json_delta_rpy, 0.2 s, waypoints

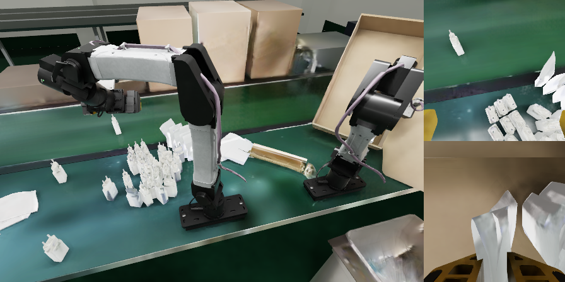R 186 -472 175, 45 -57 -69, -43 54 -72, 14. L 265 442 263, 72 -14 -68, -18 -98 1, 94. Camera -361 305 613, 74 -19 -65, -24 -97 0

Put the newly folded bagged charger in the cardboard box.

{"right": {"position": {"x": 0.2, "y": 1.8, "z": -9.8}, "rotation": {"roll": -0.2, "pitch": -0.2, "yaw": 1.2}, "grip": 0.00}, "left": {"position": {"x": 0.2, "y": -0.2, "z": -0.1}}}
